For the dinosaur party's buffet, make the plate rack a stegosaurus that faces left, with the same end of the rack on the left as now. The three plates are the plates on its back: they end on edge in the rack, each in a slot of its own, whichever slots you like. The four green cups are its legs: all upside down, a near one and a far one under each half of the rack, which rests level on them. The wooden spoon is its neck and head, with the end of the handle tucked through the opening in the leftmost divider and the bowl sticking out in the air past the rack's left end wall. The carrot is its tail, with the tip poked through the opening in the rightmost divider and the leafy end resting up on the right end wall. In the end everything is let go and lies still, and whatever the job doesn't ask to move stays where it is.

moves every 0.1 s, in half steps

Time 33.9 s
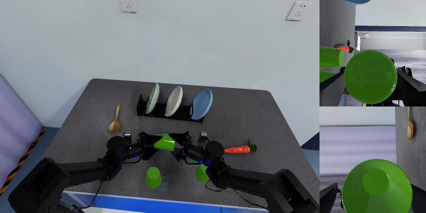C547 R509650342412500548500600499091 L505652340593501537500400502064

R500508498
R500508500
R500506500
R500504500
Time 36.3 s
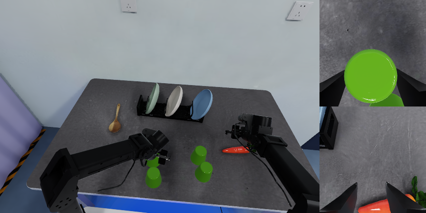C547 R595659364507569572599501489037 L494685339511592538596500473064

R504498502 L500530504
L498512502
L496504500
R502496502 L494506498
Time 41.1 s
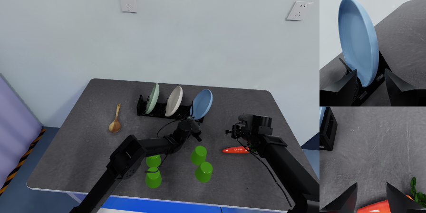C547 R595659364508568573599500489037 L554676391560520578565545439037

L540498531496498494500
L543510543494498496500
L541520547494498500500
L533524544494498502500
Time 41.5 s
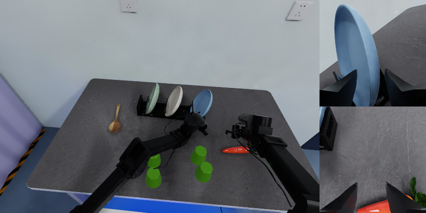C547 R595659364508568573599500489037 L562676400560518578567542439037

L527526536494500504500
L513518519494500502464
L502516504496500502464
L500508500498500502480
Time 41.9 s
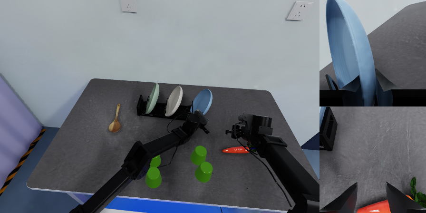C547 R595659364508568573599500489037 L565678403560520577566542438009

L498504502498498502493
L498504502498498502493
L498506500498498502493
L498506500
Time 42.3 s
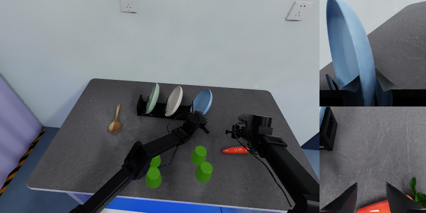C547 R595659364508568573599500489037 L565678404560520578567541438009

L498504500
L498496502497498492493
L496488502497498482493
L496480502498498472493
L496474502496500468493
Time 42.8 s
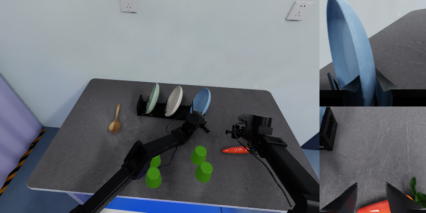C547 R595659364508568573599500489037 L565677404559516579571536439009

L498462500496502470493
L502454498496502472493
L508436493498504476493
L509420489500504478493
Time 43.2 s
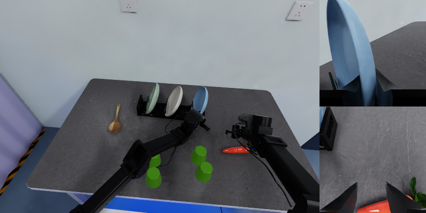C547 R595659364508568573599500489037 L564674405560512579576523439009

L510410471503504482493
L509406457505502486493
L511414423506502494493
L511426397506502500493
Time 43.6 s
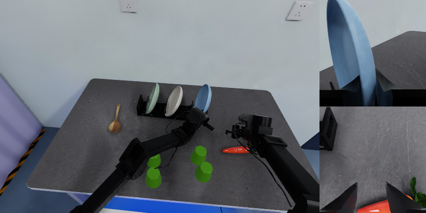C547 R595659364508568573599500489037 L565663395561511578576521438009

L512430381504500502493
L510432379504500502493
L500440382500498502493
L492450384498496502493
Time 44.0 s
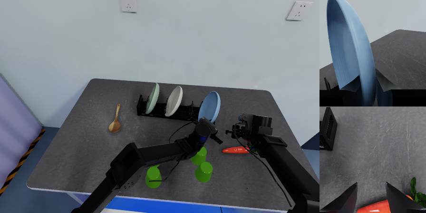C547 R595659364508568573599500489037 L567656374561515578574524437009

L452458411490494503493
L415462436486494503493
L386464482484492501493
L374468511486490499493
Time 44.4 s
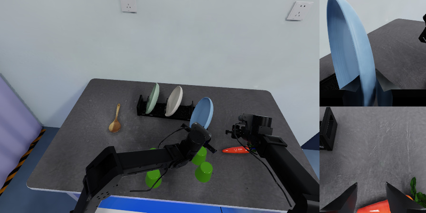C547 R595659364508568573599500489037 L550652360557526578575523438009

L375476517484492499493
L379480514484494499493
L387478512484498499493
L387478516484498499493
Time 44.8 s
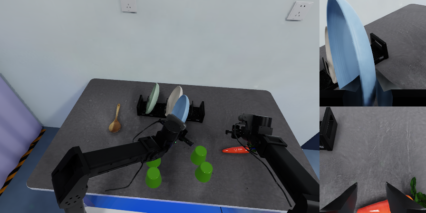C547 R595659364508568573599500489037 L525650364551538577578519440009

L407488548486496499493
L429498577488496499493
L466506595492500499493
L497506600496502496493
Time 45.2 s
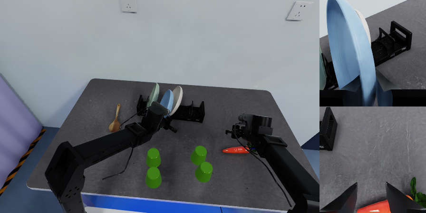C547 R595659364508568573599500489037 L512653377546546576580514442009

L511498577500504496493
L510492555500504496493
L508482528504504496493
L507478508506502496493
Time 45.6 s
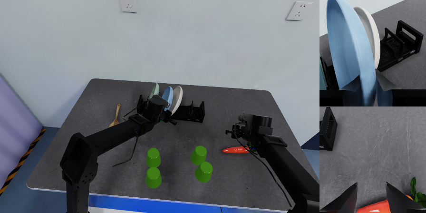C547 R595659364508568573599500489037 L513656389547548574580512441009

L508478499506502496493
L508478499506502496493
L506478500506502496493
L506478502506502496493
L506478502506502496493
L504482500
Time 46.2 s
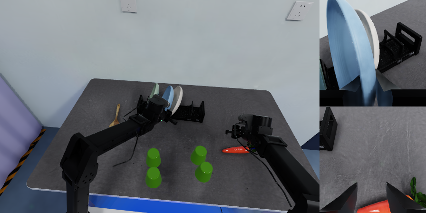C547 R595659364508568573599500489037 L513655389548547574580512441009

L502486500
L500492500
L500496500
hold
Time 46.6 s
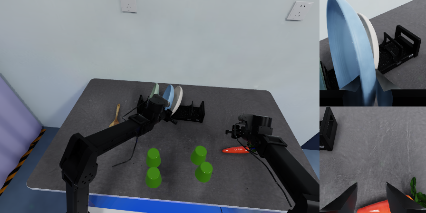C547 R595659364508568573599500489037 L514654389549546574580512441009

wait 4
L498502530500500496493
L494504559499500492493
L491518575499498492493
L489534577498498494493
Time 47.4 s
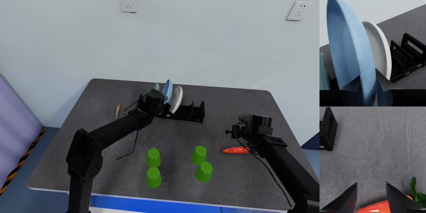C547 R595659364508568573599500489037 L512654400550542576581509441009

L495542567
L500546556498502500493
L503550538499500508493
L503552520499500514493
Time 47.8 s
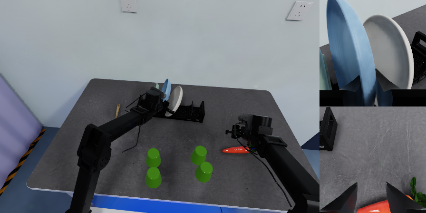C547 R595659364508568573599500489037 L512661410550543575580510441009

L505552508499500518493
L504554504499500520493
L504554500499500520493
L502554500499500520493
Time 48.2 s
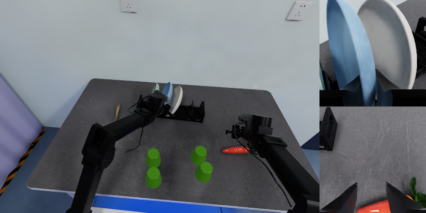C547 R595659364508568573599500489037 L513667410547546575578518441009

L500540500499498514493
L498528500497498508493
L498518500
L498518500
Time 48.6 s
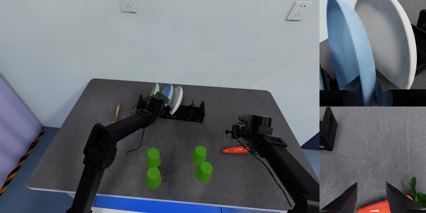C547 R595659364508568573599500489037 L513669410544548576577522441009

L498518500
L498518500
L498514500
L500508500
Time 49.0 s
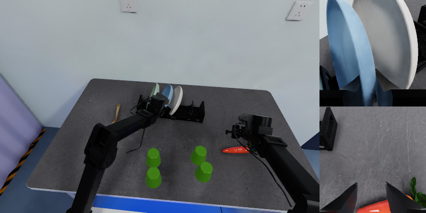C547 R595659364508568573599500489037 L513671410543550575577522441009

hold
hold
hold
hold
R484506523 L500500500500500500525
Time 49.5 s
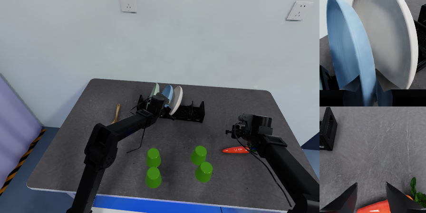C547 R595659364508568573599500489037 L513672410543550575577522441012

R465510546 L500500500500500500525
R445518576 L486488477500500500517
R436518593 L473480454
R431520603 L457452435498498498500
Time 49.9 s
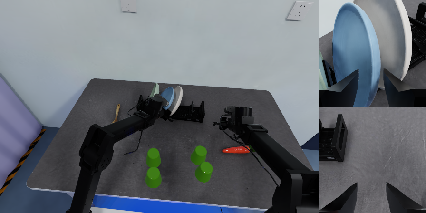C547 R584662380507568573600500490037 L509669405543550575577523441032

R429522603 L447432427
R433524599 L426428467492484495535
R436524593498502500500 L406434508481470493534
R453522571 L382468538471456492520
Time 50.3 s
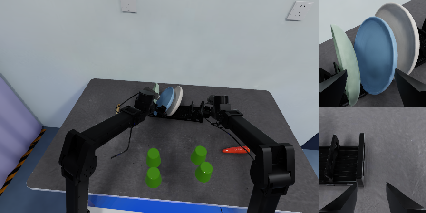C547 R570665399507567574600500491037 L496653402536551578585517450065

R465520550 L373488545467452490500
R484516523 L375520545465452490500
R498514506 L381546542465452490500
R504510500 L404578531469460492500
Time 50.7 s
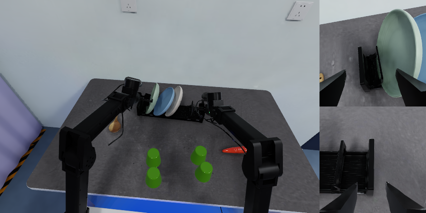C547 R566667404507568573600500490037 L475653411517561577596506474066

R502510500 L425594521478470494500
R502510500 L457586511484482495500
R504510500 L470572508490488497500
R502508498 L486540503496492498500
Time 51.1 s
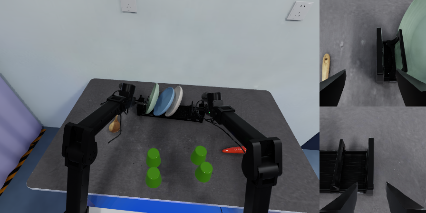C547 R566667404507568573599500490037 L464668414508569572599501488066

R502504500 L492518501
L496508498
L498508496
L498510496
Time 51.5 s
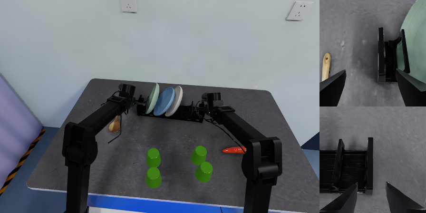C547 R567668404508569572599500490037 L464669414507569572599501489066

L498510496
L498508496
L498506496
L498506496
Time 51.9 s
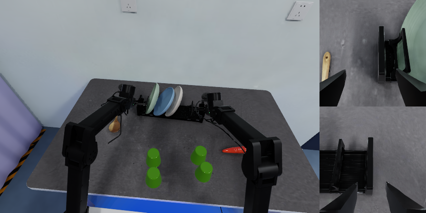C547 R567668404508569572599500490037 L464670414507569572599501490066

L498504498
hold
hold
hold
R499528520 L502522526500502498500
